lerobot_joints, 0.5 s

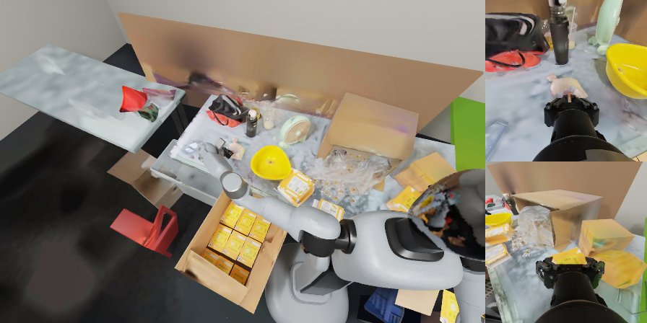R joints -109 64 85 112 14 -27 -65, 296 -466 173, 74 30 -60, 37 -93 -1, 102. L joints 18 -36 25 -20 -33 -3 62, 595 580 40, 53 -37 -76, -61 -79 -4, 10. Camera -168 447 1224, 51 4 -86, 9 -100 0
{"right_j1.pos": -109.2, "right_j2.pos": 64.0, "right_j3.pos": 84.7, "right_j4.pos": 112.4, "right_j5.pos": 13.9, "right_j6.pos": -26.9, "right_j7.pos": -65.3, "right_grip.pos": 100, "left_j1.pos": 18.2, "left_j2.pos": -36.1, "left_j3.pos": 25.3, "left_j4.pos": -20.3, "left_j5.pos": -32.6, "left_j6.pos": -2.9, "left_j7.pos": 62.1, "left_grip.pos": 10}

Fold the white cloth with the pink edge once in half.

{"right_j1.pos": -109.2, "right_j2.pos": 64.0, "right_j3.pos": 84.7, "right_j4.pos": 112.4, "right_j5.pos": 13.9, "right_j6.pos": -26.9, "right_j7.pos": -65.3, "right_grip.pos": 100, "left_j1.pos": 25.8, "left_j2.pos": -22.6, "left_j3.pos": 22.0, "left_j4.pos": -42.4, "left_j5.pos": -39.6, "left_j6.pos": 7.3, "left_j7.pos": 59.8, "left_grip.pos": 4}
